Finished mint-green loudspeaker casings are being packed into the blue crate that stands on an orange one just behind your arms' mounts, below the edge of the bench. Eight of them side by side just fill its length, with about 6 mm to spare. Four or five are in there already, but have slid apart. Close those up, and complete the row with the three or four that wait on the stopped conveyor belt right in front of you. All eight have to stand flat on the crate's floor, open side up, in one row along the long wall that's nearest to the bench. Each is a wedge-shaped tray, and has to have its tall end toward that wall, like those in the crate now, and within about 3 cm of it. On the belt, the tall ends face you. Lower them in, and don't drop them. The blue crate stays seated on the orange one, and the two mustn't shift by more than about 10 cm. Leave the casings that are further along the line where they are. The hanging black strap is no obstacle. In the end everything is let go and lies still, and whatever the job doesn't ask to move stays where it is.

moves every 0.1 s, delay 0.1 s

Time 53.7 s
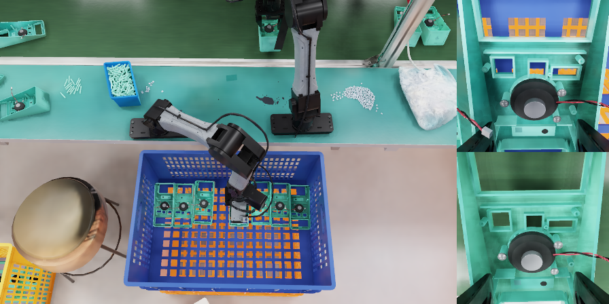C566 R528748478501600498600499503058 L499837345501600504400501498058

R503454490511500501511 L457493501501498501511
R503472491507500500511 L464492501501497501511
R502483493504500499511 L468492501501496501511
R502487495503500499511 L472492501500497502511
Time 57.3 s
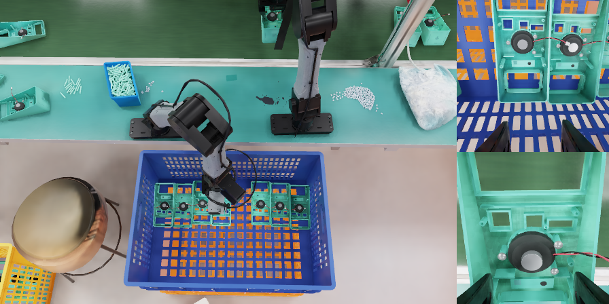C566 R529734475500600509600500503058 L481802346496600508400496496038

R500500500500500500511 L507410491496497495500
R500500500500500500511 L510411491495496494500
R500500500500500500511 L518409495493490493500
R500500500500500500511 L520408502493485493500
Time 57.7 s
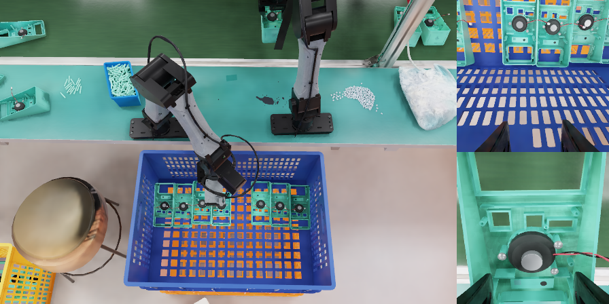C566 R529734475500600509600500503058 L480773346494599510400495493038

R500500500500500500511 L525419520493475492500
R500500500500500500511 L529429535492467492500
R500500500500500500511 L526446549493461492500
R500500500500500500511 L524458553494459492500
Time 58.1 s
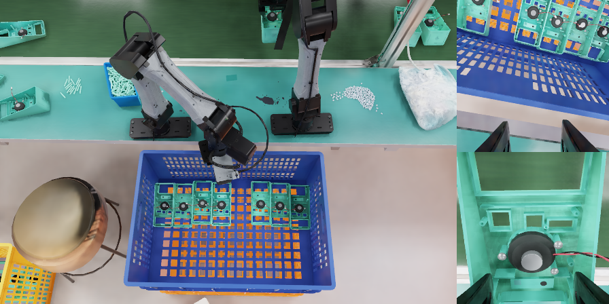C566 R529734475500600509600500503058 L485748355495600504406497466038

R500500500500500500511 L518467555495459492500
R500500500500500500511 L515472557496459493500
R500500500500500500511 L511474557496459492500
R500500500500500500511 L509475558497459492500
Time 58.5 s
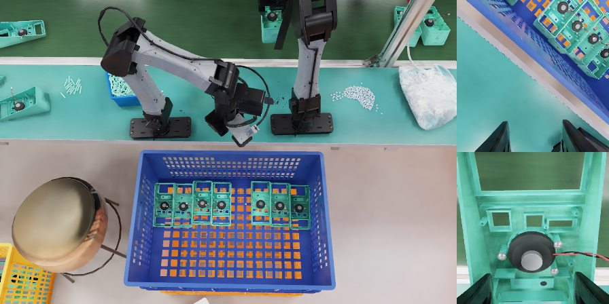C566 R529734475500600509600500503058 L490740375498600499432498426038

R500500500500500500511 L504475558498459492500
R500500500500500500511 L502475559500459492500
R500500500500500500511 L498475560501459492500
R500500500500500500511 L494475561501459492500
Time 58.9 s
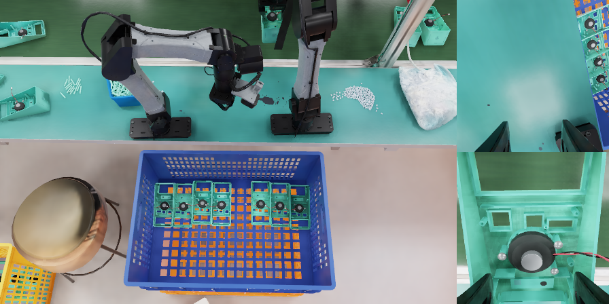C566 R529734475500600509600500503058 L491735395503600497474498404038

R500500500500500500511 L488476561502458493500
R500500500500500500511 L483477560503458493500
R500500500500500500511 L476478558503459494500
R500500500500500500511 L471479558504459494500
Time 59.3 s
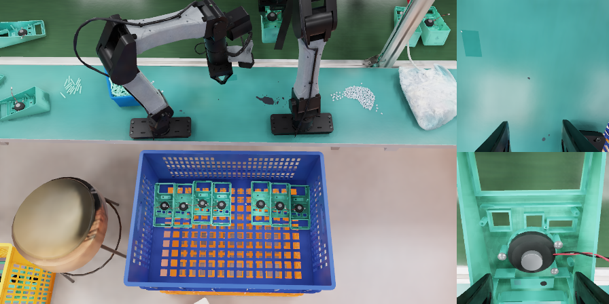C566 R529734475500600509600500503058 L486730416507600501521499402038

R494499494500497500511 L464481555504459495500
R488499487500493500511 L459482552505459495500
R476498472500485500511 L453484547505458496500
R468496458500478500511 L449485543506458496500
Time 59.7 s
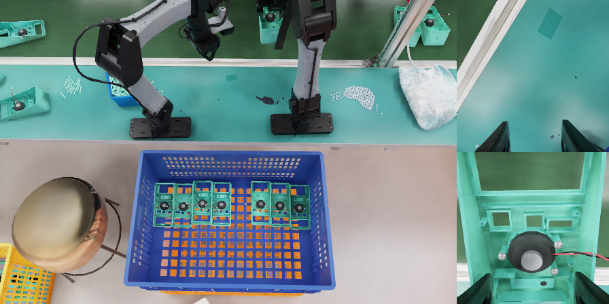C566 R527734473500600508600499506058 L473727434509599507563499423038

R461494444501469501511 L443485537507458497500
R458494436501463501511 L439485533508458497500
R460496431500460501511 L440484527510461498500
R463497430499458501511 L442483522511464499500
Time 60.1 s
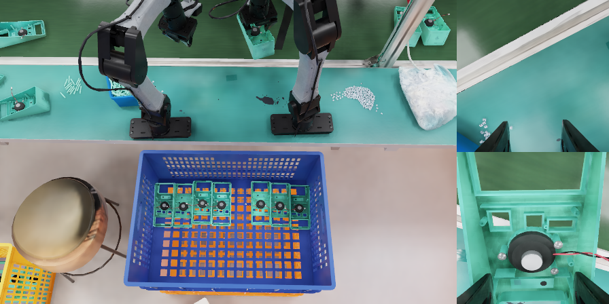C566 R513732455498600509593499537058 L455726444507599512592498460038

R471500430498458501511 L451484515510470501500
R476501430498458501511 L457486510509474501500
R481502432497458500511 L467488507508481502500
R484503433497457500511 L473489505507486503500
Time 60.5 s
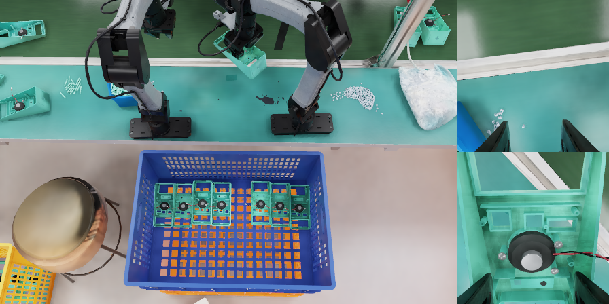C566 R502730433494600508567498574058 L440724449504598518600497492038

R488504435497457500511 L483490503506492503500
R491505436496457499511 L488491503506495503500
R494506438496457499511 L492491503506497503500
R496507440496457498511 L492491502505498503500
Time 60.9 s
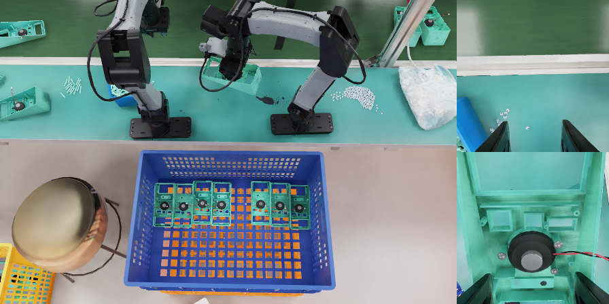C566 R496730413492600505527497596058 L437724450503598520600497500038

R499508441496457498511 L492492501504498503500
R501508442496457497511 L492492501504498503500
R504509442496457496511 L494493501504499503500
R505509443496457496511 L496495501503499502500
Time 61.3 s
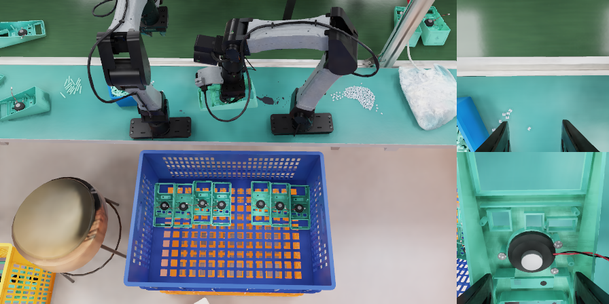C566 R494730395493600501482498598058 L436723450501598522600498501038

R507512443496457495511 L497497501
R509515443497458493511
R511520443497458491511
R511522443498458492511
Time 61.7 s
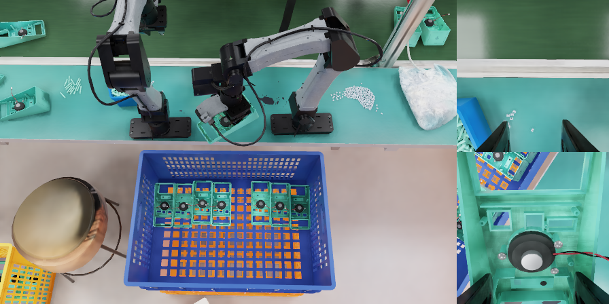C566 R494732376497600498440500580058 L435722450500597524600500502038

R511528442498458492511
R512533441498458492511
R515549446498460489511
R517562450498462488511
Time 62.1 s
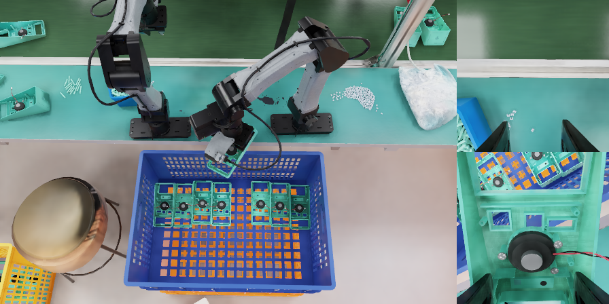C566 R496741358504600499411504546058 L435722450500597524600500502038

R519577464499468486511
R522585476500474485511
R520588488500481485511
R519588494500485486511
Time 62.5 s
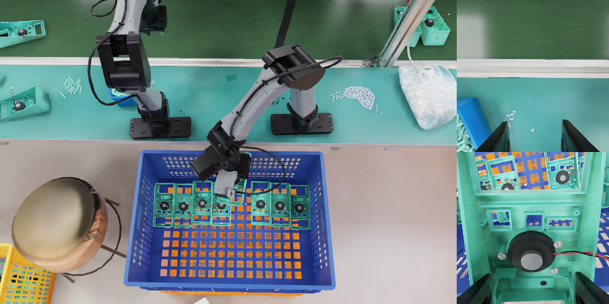C566 R497765344512599502402512516058 L435722450500597524600500502038

R519588500500488487511
R520588503499490488511
R520582506499493489511
R520576508499495489511
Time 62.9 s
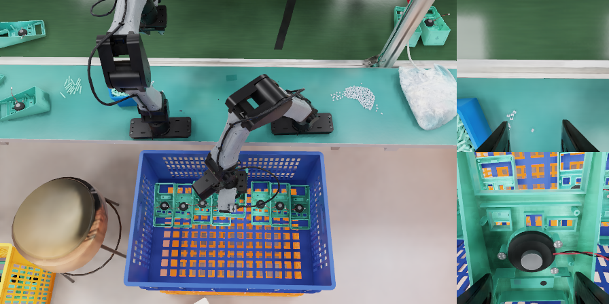C566 R498794343518598504402518506058 L435722450500597524600500502038

R517562508499496491511
R512552504498497494511
R508536501497498495511
R508527502497499495511
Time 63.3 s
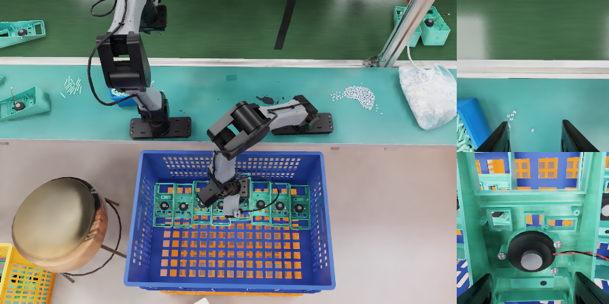C566 R501814345523597507403523503058 L435722450500597524600500502038

R508516502497499496511
R508510502497500496511
R508506502497500496511
R509506502497500496511
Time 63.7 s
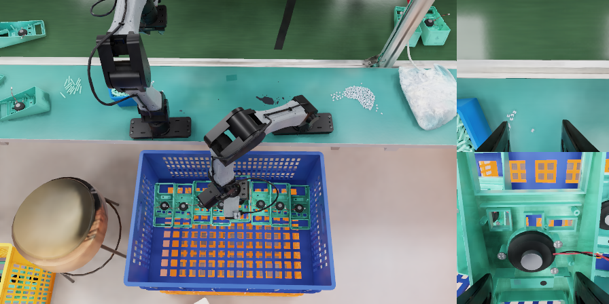C566 R501818345523597507403523503058 L435722450500597524600500502038

R509506502497500495511
R509506503498500495511
R509505503498500496511
R506503501499500497511
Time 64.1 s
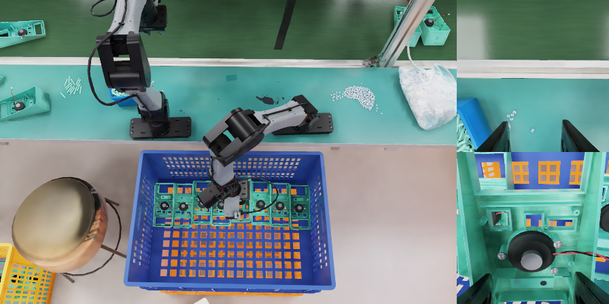C566 R502819345525597505403525502058 L435722450500597524600500502038

R504501501499500498511
R503501502500500499511
R502500502500500500511
R502500502501500500511
